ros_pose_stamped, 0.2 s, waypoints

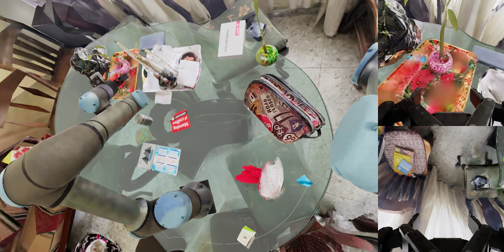R 363 -516 438, 50 -7 -86, 13 99 0, 88. L 685 529 106, 68 -4 -73, -3 -100 3, 88. Camera 1 -1 852, 33 33 -89, -36 -82 -44
right_pose: {position: {x: 0.3632, y: -0.5158, z: 0.4381}, orientation: {x: 0.064, y: 0.963, z: -0.019, w: 0.260}}
right_gripper: {position: 0.0876}
left_pose: {position: {x: 0.6850, y: 0.5288, z: 0.1059}, orientation: {x: 0.931, y: -0.008, z: 0.364, w: 0.019}}
left_gripper: {position: 0.0876}

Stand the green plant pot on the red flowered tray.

left_pose: {position: {x: 0.6135, y: 0.5106, z: 0.1293}, orientation: {x: 0.944, y: 0.064, z: 0.323, w: -0.015}}
